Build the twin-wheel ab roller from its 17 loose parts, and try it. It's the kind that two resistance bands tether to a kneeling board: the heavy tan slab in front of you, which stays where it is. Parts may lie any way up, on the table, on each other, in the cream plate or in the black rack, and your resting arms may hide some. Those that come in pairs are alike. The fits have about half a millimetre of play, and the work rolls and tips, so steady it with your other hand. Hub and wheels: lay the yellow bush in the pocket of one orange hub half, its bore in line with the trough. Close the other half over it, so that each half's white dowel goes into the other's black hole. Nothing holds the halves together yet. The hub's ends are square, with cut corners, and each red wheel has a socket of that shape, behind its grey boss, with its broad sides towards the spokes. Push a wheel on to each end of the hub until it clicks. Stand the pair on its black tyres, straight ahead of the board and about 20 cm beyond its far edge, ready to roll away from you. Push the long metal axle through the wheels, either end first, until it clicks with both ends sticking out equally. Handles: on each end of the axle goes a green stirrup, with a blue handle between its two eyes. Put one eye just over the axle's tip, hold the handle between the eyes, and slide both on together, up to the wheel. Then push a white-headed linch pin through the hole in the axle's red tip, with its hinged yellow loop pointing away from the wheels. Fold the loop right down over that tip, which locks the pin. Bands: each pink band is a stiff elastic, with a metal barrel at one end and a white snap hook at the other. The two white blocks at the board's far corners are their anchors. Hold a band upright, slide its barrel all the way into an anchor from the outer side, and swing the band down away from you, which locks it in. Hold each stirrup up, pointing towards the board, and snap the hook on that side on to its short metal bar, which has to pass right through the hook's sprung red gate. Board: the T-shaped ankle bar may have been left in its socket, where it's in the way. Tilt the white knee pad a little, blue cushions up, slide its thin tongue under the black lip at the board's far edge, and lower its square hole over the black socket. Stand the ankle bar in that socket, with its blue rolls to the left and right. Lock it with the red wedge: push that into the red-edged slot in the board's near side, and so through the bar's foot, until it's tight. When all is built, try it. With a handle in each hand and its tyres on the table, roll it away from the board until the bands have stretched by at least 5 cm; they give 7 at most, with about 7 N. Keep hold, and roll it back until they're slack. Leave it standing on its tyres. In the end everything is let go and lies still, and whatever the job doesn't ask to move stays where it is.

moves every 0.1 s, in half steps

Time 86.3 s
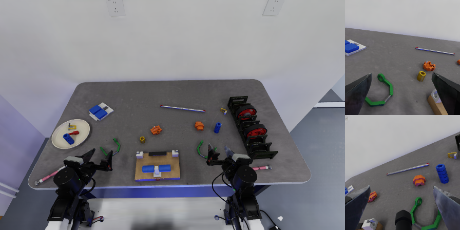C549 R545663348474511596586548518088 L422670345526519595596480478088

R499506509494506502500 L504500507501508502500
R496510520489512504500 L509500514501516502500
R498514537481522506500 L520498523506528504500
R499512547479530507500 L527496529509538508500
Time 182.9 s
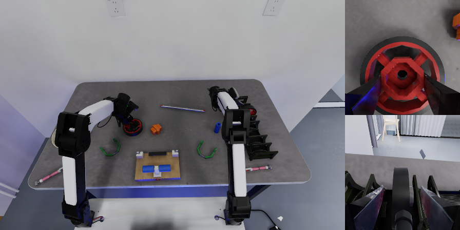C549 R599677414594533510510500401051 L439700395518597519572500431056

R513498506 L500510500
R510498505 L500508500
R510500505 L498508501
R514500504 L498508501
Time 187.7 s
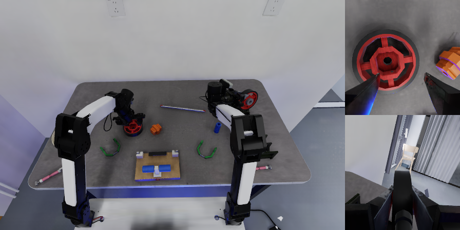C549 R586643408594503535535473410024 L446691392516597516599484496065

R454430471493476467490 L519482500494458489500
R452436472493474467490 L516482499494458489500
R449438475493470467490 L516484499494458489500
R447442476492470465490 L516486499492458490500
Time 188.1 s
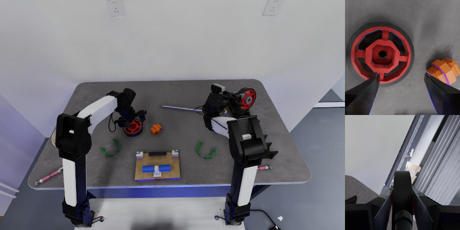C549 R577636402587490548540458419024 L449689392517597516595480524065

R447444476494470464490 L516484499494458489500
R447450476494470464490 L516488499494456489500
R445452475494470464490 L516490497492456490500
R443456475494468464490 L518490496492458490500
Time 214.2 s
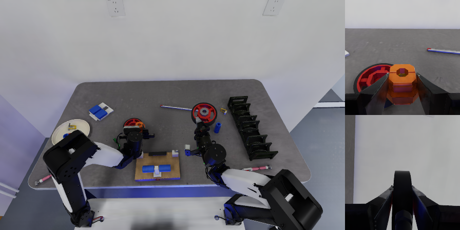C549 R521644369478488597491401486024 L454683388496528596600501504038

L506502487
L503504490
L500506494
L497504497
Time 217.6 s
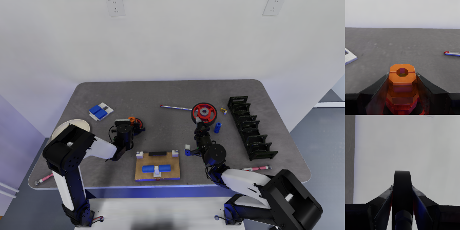C549 R521644369478488597491401486024 L441685399495530595600500505038

L497498510
L502498506
L503498503
L503498503
L503498503
L503498503
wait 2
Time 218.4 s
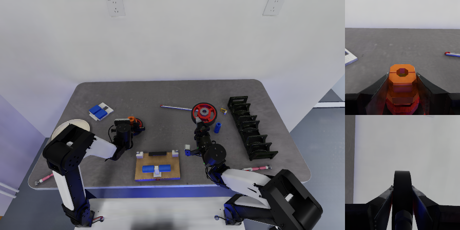C549 R521644369478488597491401486024 L440685399495529595600500505038

hold
hold
hold
hold
L500504500
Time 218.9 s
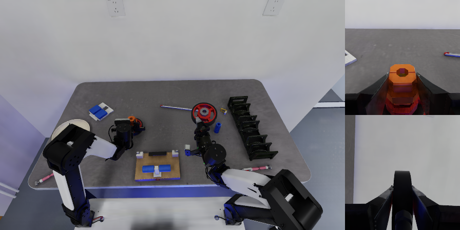C549 R521644369478488597491401486024 L441685400496529596600500504038

L498506501
L498508501
L498506501
L499506498
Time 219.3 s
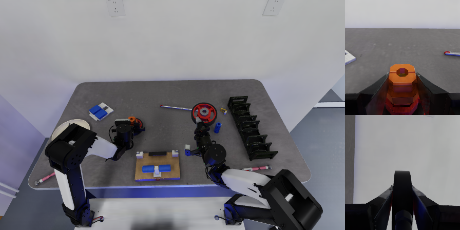C549 R521644369478488597491401486024 L441686400496529596600500504038

L499506498
L499508498
L499508498
L497508499
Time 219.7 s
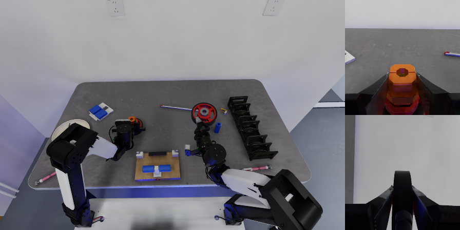C549 R521644369478488597491401486024 L441687400496528596600500504038

L497510497
L499516496
L499520496
L499524496
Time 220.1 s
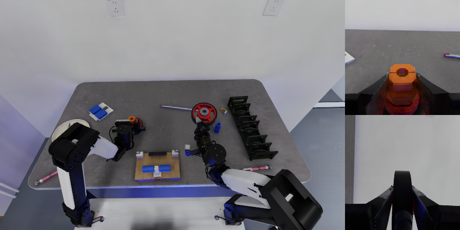C549 R521644369478488597491401486024 L441687401496526596600499504038

L498530494
L497532492495500504490
L498528494
L498518494
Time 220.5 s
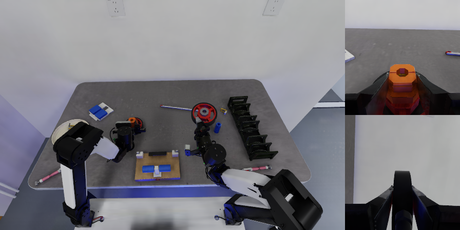C549 R521644369478488597491401486024 L441689401496526597600499505038

L498518494494500502490
L497518492492500503490
L497518492492502503490
L497518492492502503490
L497518492492500503490
L497518492492500503490
L497518492492500503490
L497518492492500503490
L497518492492500503490
L497518492492500503490
L498518494494500502490
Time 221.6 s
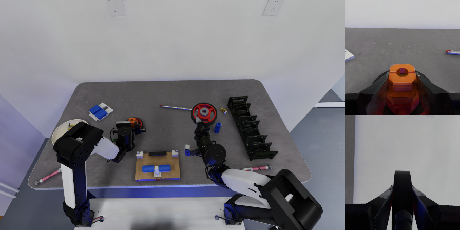C549 R521644369478488597491401486024 L441690401496526596600500505038

L498514494
L499508496
hold
hold
L499502498500500500519
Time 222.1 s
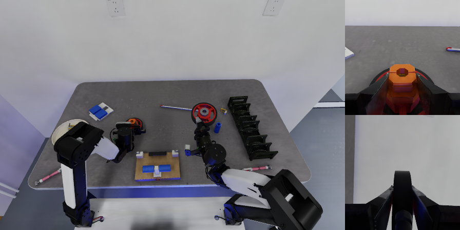C549 R521644369478488597491401486024 L441691400496528596600500504039

L499502498500500500519
L500502500500500500515
hold
L501496502
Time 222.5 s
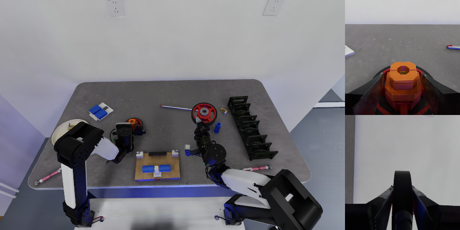C549 R521644369478488597491401486024 L440692399496529596600501504055

L501496502
L501496502
L501496504
L501496504
L501494502
L501494502
L501494504
L501494504
L501494502
L501494502
L501494504
L501494504
L501494504
L501492504
L501494504
R492498507504500492490 L502484493
R486496513506500485490 L502472482
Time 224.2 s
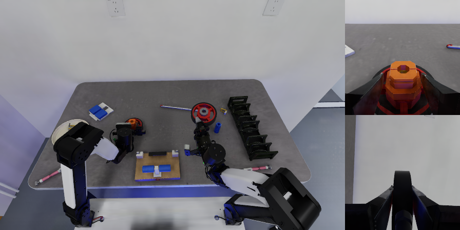C549 R521645370478488597488402485024 L440692398496529596600501504055

R474490524510500473490 L503454467
R465486529515500465490 L503444459
R464488529515500463490 L516438467498504494500
R465488527515502463490 L528436476493508492500
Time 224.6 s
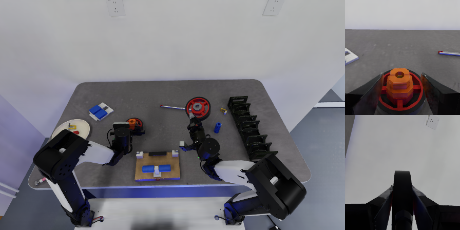C549 R515643376475486596469407479024 L442681392498529596600499502055

R473490520511502471490 L528452484493508492500
R477492519510500473490 L535454492492510488509
R476492521510500473490 L543450496491514486509
R474494522510500473490 L552436499490516484505
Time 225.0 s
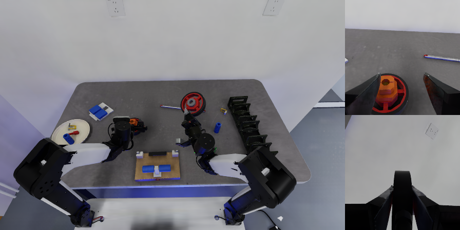C549 R510642380473485595454415473024 L450671390507534594600492495063

R484496514508500480490 L537456498494512487500
R482496515508500480490 L537460496492512488500
R479494518509502478490 L544452498491514486500
R476494521510502473490 L554434498492516482500
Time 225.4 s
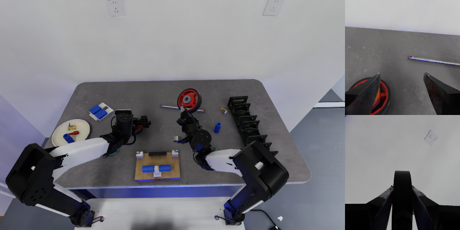C549 R506641383472484594443424470024 L458662390518539590598484488063

R481496513506500481490 L539454497494512487500
R479496513506500479490 L539458497492512488500
R477500519506500475490 L548450498490514484500
R472502522507500472490 L559436499491518480500
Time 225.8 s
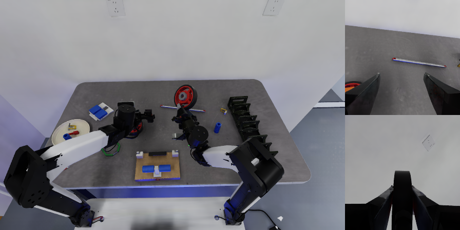C549 R503640387470483594434433466024 L466653389529542586595474481063

R480504515506500479490 L541460496493512486500
R487504511503500484490 L541464496491512486500
R487502511503500484490 L550456498490516484500
R485502512503500484490 L562442496491520480500
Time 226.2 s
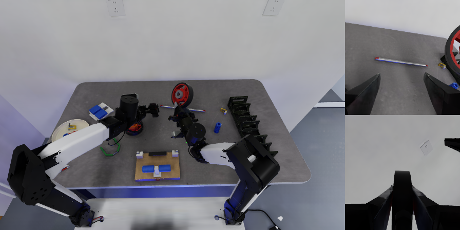C549 R500640389468483593428440464024 L475645389541544580590464474063

R490504508502500489490 L564444495489520480500
R493506504500500494490 L564448495487520481500
R497506503 L559454494487520481500
R497504503 L556460496490518482500
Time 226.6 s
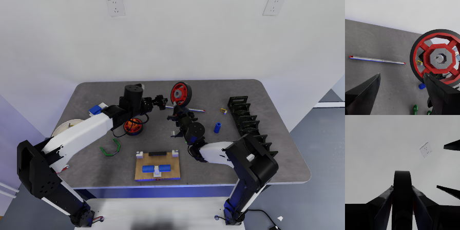C549 R499640389468483593427442464024 L487636388555544571581451467063

R496504501 L549464496490516484500
R496504501 L543468496493514486500
R498506501 L535472497494510487500
R498504501 L528476497497508491500
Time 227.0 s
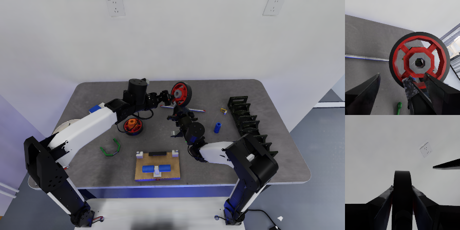C549 R499640390468483593427442464024 L494632387564543564574443464063

R496504501 L523480499497508492500
R496504501 L521482499497506492500
R498504501 L519484500498506494500
R498504501 L517484500500506494500
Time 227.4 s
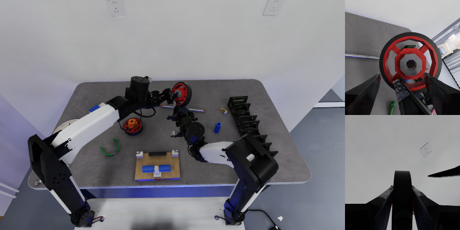C549 R499640390468483593427442464024 L497631387567543560571440464063

R498504501 L516482499500506494500
R498504501 L517482500500504494500
R498504501 L513484500501502496500
R498504501 L508488499
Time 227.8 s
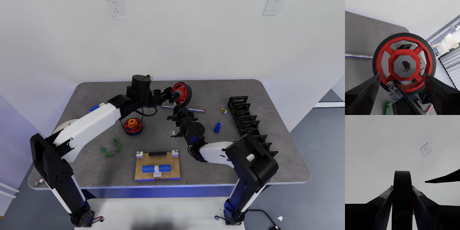C549 R499640390468483593427443464024 L500629387569542558569438463063

R498504501 L504490501
R496504501 L503490501
L503490501
L504490501
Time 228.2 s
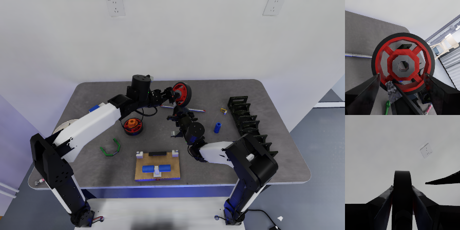C549 R499640390467483593426443464024 L500629387570542558569438463063

L504490501
L503490501
L503490501
L503490501
L503490501
L503490501
L503490501
L503494501
L503496501
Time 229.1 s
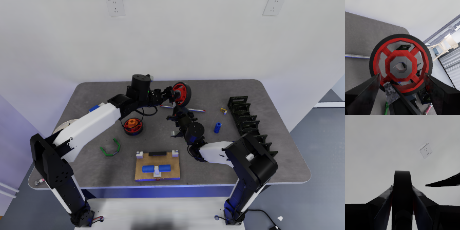C549 R499640390467484593426443464024 L500628387570542558569438463063

L503496501
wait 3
L509502508
L513508514499500498500
L517514518
L517514518497498499500
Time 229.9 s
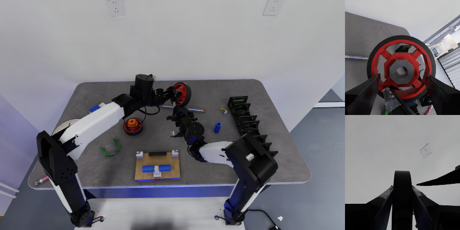C549 R499640390467484593426443464024 L502630389570542558568437463063

L515508514
L510504509
L507502508
L508504510
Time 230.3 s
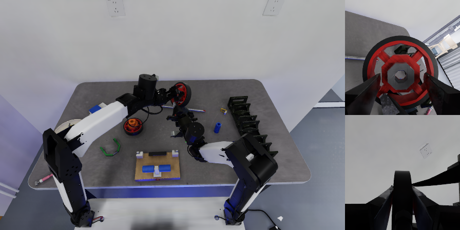C549 R499640390467484593426443464024 L505631391570542557568436463063

L510506511
L508506510
L505504509
L504502507
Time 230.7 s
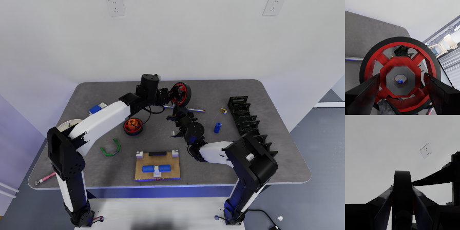C549 R499640390467484593426443464024 L507632392570542557568436463063

L502502506
L501502504
L499500503500498500460
L499500503500498500460
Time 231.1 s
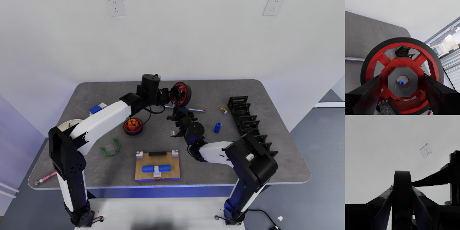C549 R499640390468483593426443464024 L507633393570542558568437464056

L501500502500500500460
L501500502500500500460
L500500500500500500460
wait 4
R500502500499500498521
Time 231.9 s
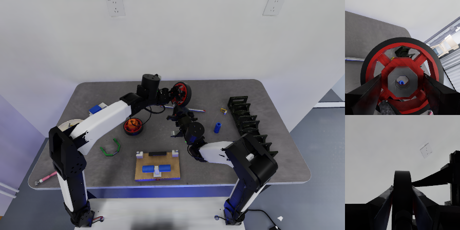C549 R499640390468483593426443464025 L507633393570542558568437464056

R500500500500500500521
R500502500500500500516
hold
hold
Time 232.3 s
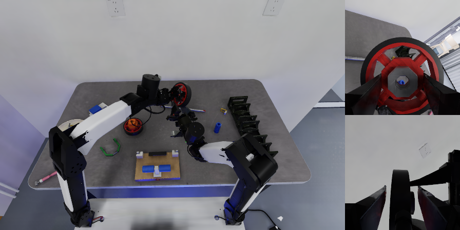C549 R499640390467483593426444463042 L507633393570542558568437464056

R503504501
R503504501
R503504501
R503504501
R503504501
R503504501
R503504501
R503504501
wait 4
R506502487
R510506473
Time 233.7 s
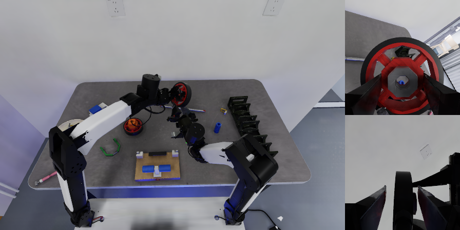C549 R500641388467484593425444464043 L507633393570542558568437464056

R513504451496498499500
R515500433494496500500
R511502427482492498500
R506506426473490495500
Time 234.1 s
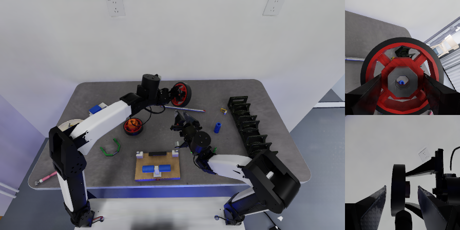C549 R502641377465489593426443465043 L507633393570542558568437464056

R501508453477492495500
R495518455472490493500 L486502496499502504490
R493516441465488491500 L472504493498502507490
R489510438464486493500 L450518490497508516490
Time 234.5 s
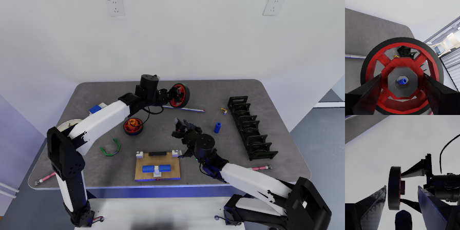C549 R502641365457508590426439470043 L504634392569545557570438464056

R490516446464488493500 L435526490497512522490
R492518458470492493500 L442528492497512522490
R489510462475492494500 L442534490496514525490
R484506461473490495500 L441536489496516527490
